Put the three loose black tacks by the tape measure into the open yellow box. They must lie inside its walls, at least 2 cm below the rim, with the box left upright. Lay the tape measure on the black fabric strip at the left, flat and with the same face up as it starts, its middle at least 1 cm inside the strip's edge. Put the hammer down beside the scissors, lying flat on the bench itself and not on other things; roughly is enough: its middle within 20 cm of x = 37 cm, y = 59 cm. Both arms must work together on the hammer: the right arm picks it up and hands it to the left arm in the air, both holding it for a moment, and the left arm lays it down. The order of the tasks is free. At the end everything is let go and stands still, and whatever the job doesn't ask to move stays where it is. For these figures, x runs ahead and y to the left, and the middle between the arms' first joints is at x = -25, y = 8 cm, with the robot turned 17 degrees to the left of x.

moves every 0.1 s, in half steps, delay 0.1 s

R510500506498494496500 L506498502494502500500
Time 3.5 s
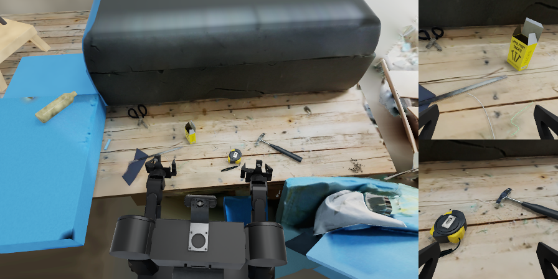C557 R553783401507536593600499493099e559794284 L440783407508536593600497493099e421795293

R519502511496490494500 L512494501488502503500
R549502524493482484491 L524480509480504505500
R568504537491476480491 L539466512474508507500
R584508542489476475488 L547456518476510505500
R582512540487476477493 L551462516474510505500
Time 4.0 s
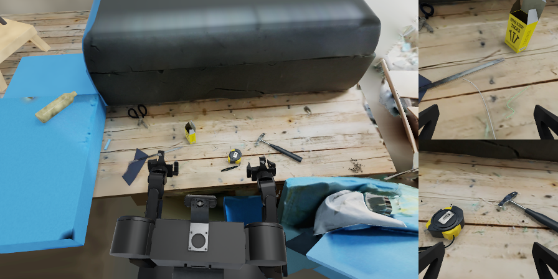C557 R559783405493540591599490512089e572790288 L443784407509556582599499490099e422795301

R578518540485474477489 L551470514470510505500
R582518540485474477493 L555470515470510505500
R582520540485474477489 L557476519470510505500
R578524538485474477493 L563482519468512506500
R576528536485474479489 L569486519466514508500e236240759
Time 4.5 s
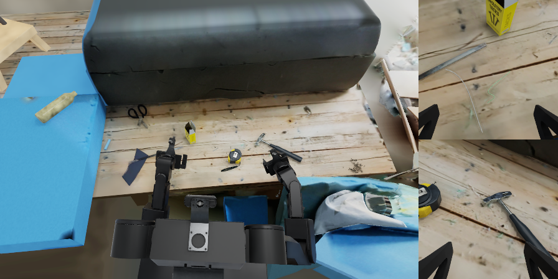C557 R576786414477553582586473542069e597773299 L462777409520577561598490481099e421784328

R580528536485476479493 L532506508459518532500e274208755
R578528532485478481489 L524532505452514534500e380242706
R573528528485482481494 L534542504452512534500e469298656
R561526523487488485500 L527530513467508530500e515366601
R553526519489488486494 L533510528491508516500
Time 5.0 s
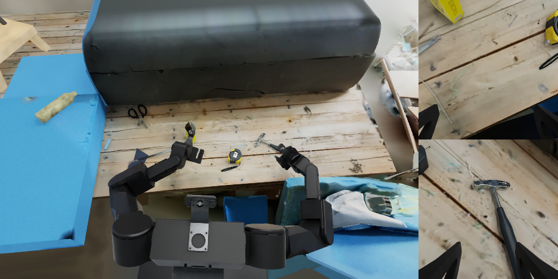C557 R588790421468563571571466562055e608759311 L474777410516592536594496467099e400752363

R551526520489484485493 L561520515492510502500
R559524521489486485500 L582522508490514500500
R547512516494496490500 L554508507496510500500e538466532
R543526512492496490495 L543508516504508498500e525462529
R539544514491490488495 L543510524512510501500
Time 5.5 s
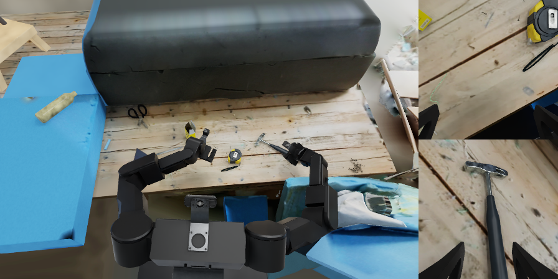C557 R596795426465569563558462572048e610749322 L489780412518594528590496458099e411745372

R549550524489492488500 L559524517508510498500
R533528516494496494500 L552520501502510498500
R514530509494500498500 L554526497504510496500e535496510
R502534508 L554532507510510496500e536498508
R505538512494498496500 L559534513512512499500
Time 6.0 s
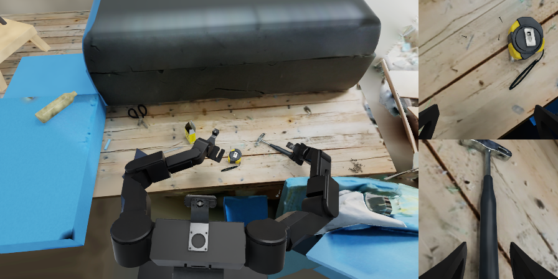C557 R605803428465574558551463578044e610742331 L501786416524591534586497449099e419743374

R503518512 L550514508508508498500
R500506508 L546522504506508498500
R498504504 L553532511510510496500
R498504502 L563544511510510496500
R498504502 L548534500506508498500
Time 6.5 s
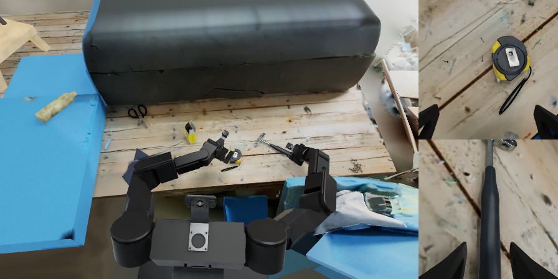C557 R605805429466575557550463578044e608741335 L516789419533585541580498440099e427746375

R496504504 L532536502504504500500
R496502504 L527536513506504500500
R496500504 L527544511502502500500
L530538503502504500500
L524530501
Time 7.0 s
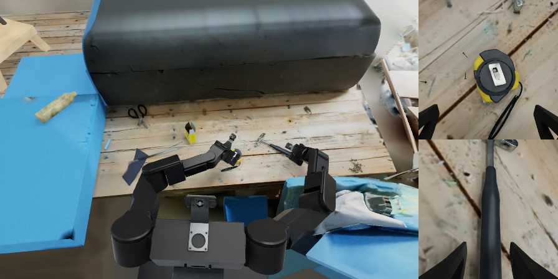C557 R605806430466575557550463578044e608741335 L524796421537582543577498437099e435749374

L512522501502500502500
L510520502
L510522500
L510522500500502500500
L512522499
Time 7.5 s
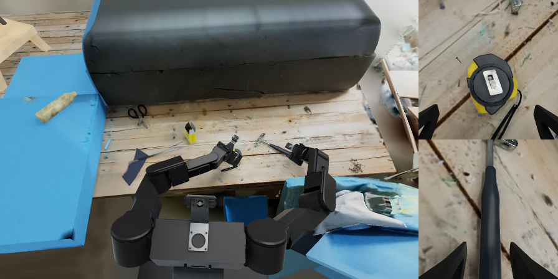C557 R605806430466575557550463578044e608741335 L526799423537582544577499437099e438750373

L508522500
L510520500
L508514496
L506510494
L504510494
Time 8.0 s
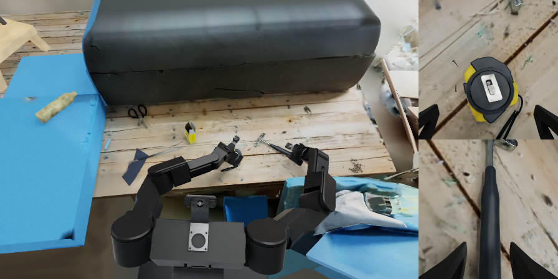C557 R605806430466575557550463578044e608741335 L527801424537582544577499436099e440750373

L504508494
L504508494
L504506496
L502502498
hold
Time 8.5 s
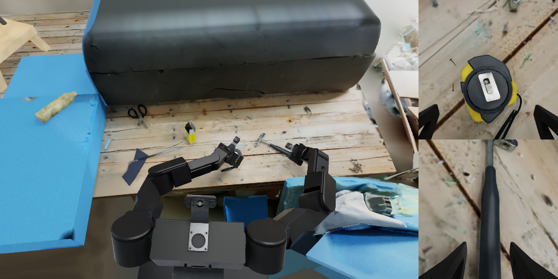C557 R605806430466575557550463578044e608741335 L528802423537582544577499436099e441751373

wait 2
L502508502
L504516504
L508526508
L510532508
L513530513
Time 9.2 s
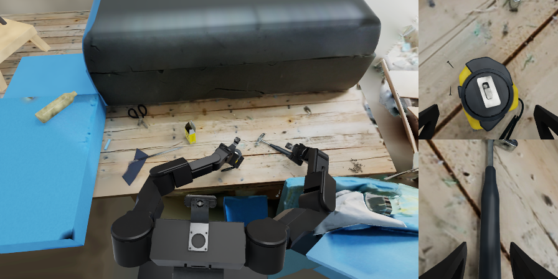C557 R605806430466575557550463578044e608741335 L529806424538581544577500436099e443751372

L511528515
L507520512
L505514512
L507512512
L509510512
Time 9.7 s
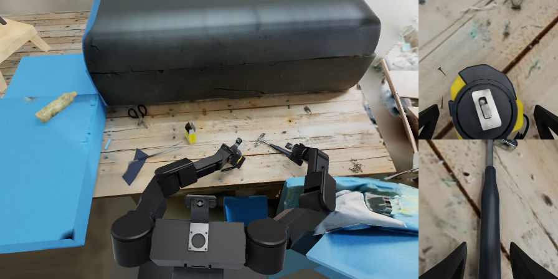C557 R605806430466575557550463578044e608741335 L532811427537582544577500436099e448752372

L509506512
L507506514
L507504516
L505502516
L503496512
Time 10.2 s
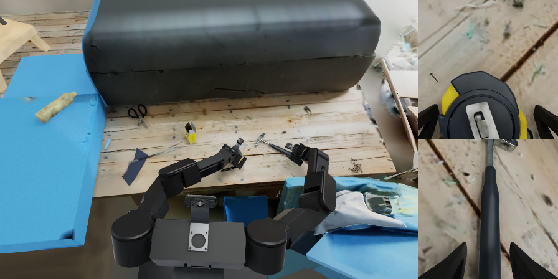C557 R605806430466575557550463578044e608741335 L534814428537582543577500436099e452751371

L500492510
L500490508
L500488508
L502488508
L502488508
L502488508
L500492506
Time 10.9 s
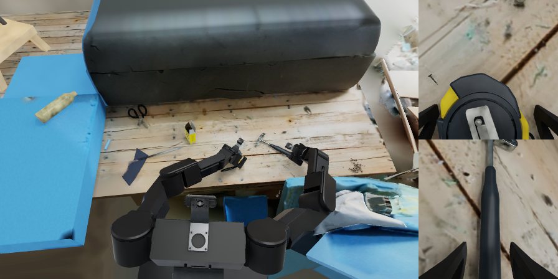C557 R605806430466575557550463578044e608741335 L534814429537582544577500436099e453751371

hold
hold
hold
L500500500500502500460
L500500500500502500460
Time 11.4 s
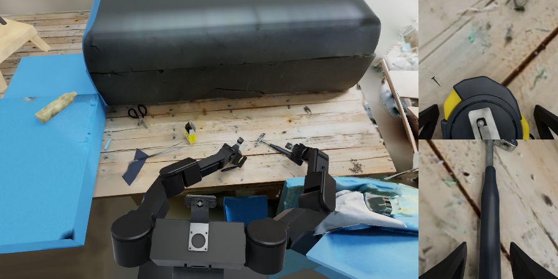C557 R605806430466575557550463578044e608741335 L534814429537582543576500435085e453751372

L498500502500500500460
L498500502500500500460
L498500502500500500460
L498500502500500500460
L498486502
